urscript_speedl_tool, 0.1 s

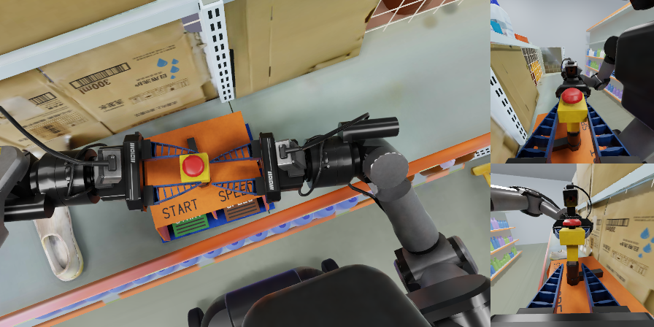R -48 677 112, -99 1 -11, -11 0 99, 35. L -85 622 109, 100 2 10, 10 1 -100, 44. Camera 846, 0 98 19, 100 0 0

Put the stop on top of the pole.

speedl(in_tool([-0.001, 0.003, -0.006, 0.00, 0.00, 0.00]), a=5) # right
rq_move(165) # right
speedl(in_tool([-0.017, 0.000, 0.000, 0.01, -0.03, -0.01]), a=5) # left
rq_move(255) # left
